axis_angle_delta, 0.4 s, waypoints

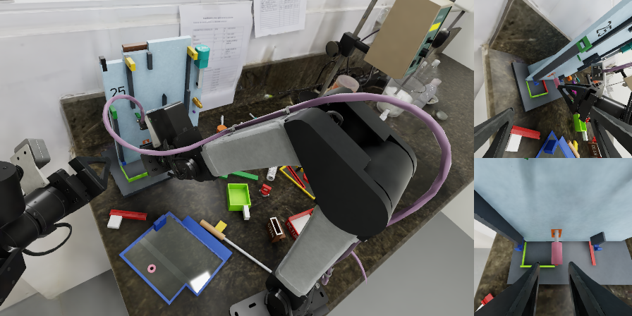R 395 -84 98, 72 16 -68, 21 -98 -1, 33. L 327 53 152, 73 -59 -34, -21 -67 72, 90. Camera -34 6 597, 54 -41 -74, -41 -89 20

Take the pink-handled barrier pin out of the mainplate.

right position: 0.8 -0.1 -1.5; rotation: -0.89 -0.46 0.00 0.5; gripper: 3.3
left position: 0.0 0.0 0.0; rotation: 0.50 0.79 -0.37 0.1
